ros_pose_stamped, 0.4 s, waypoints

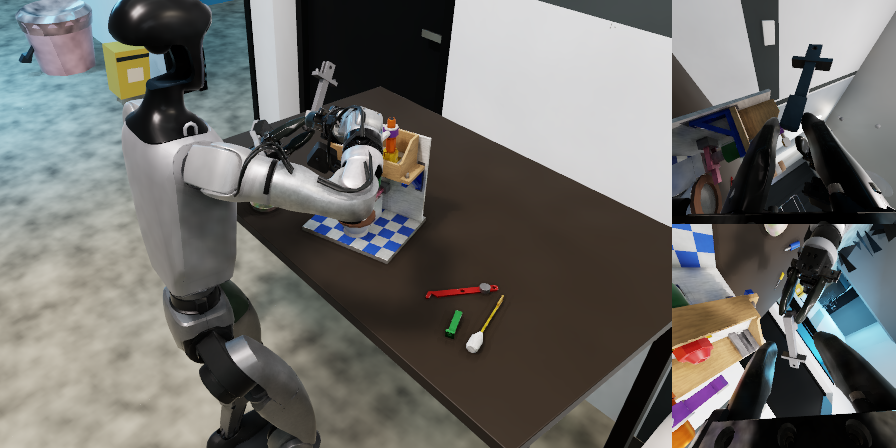R 292 27 247, 22 89 -40, -80 40 45, 42. L 302 107 200, 81 -31 50, -50 6 86, 23. Camera -293 -829 783, 47 65 -60, 81 -58 0
right_pose: {position: {x: 0.2921, y: 0.0266, z: 0.2466}, orientation: {x: -0.333, y: 0.768, z: 0.435, w: 0.332}}
right_gripper: {position: 0.0416}
left_pose: {position: {x: 0.3025, y: 0.1065, z: 0.1995}, orientation: {x: 0.431, y: 0.258, z: 0.534, w: 0.680}}
left_gripper: {position: 0.0228}

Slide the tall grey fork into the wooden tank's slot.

right_pose: {position: {x: 0.3154, y: 0.0419, z: 0.2686}, orientation: {x: -0.378, y: 0.719, z: 0.513, w: 0.277}}
right_gripper: {position: 0.0421}
left_pose: {position: {x: 0.2920, y: 0.1091, z: 0.2055}, orientation: {x: 0.463, y: 0.209, z: 0.522, w: 0.685}}
left_gripper: {position: 0.0000}
